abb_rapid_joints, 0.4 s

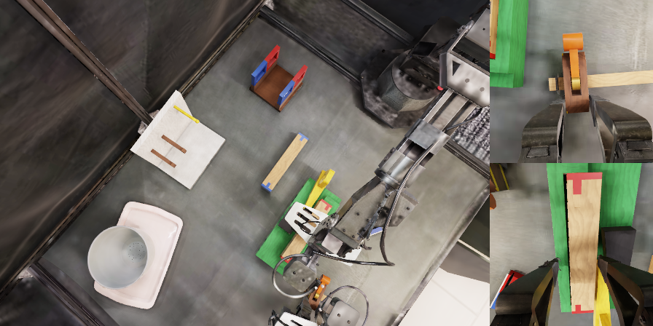R joints 5 18 9 -1 58 2, -28 -38 60, 0 6 -100, 100 5 1, 39. L joints -28 11 34 39 30 -70, -131 83 30, 10 -46 -88, -99 -16 -2, 24. Camera 97 35 766, 12 -14 -98, -77 -64 0
T_ROB_R: MoveAbsJ [4.8,17.9,9.2,-0.7,58.4,2.5], vmax, fine, tool0;
T_ROB_R: g_MoveTo 39.3;
T_ROB_L: MoveAbsJ [-27.8,10.8,33.5,39.3,29.6,-70.1], vmax, fine, tool0;
T_ROB_L: g_MoveTo 23.9;

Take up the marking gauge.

T_ROB_R: MoveAbsJ [4.7,14.1,6.7,-0.6,64.6,2.3], vmax, fine, tool0;
T_ROB_R: g_MoveTo 40.0;
T_ROB_L: MoveAbsJ [-28.0,10.4,33.5,38.9,29.9,-69.6], vmax, fine, tool0;
T_ROB_L: g_MoveTo 0.0;
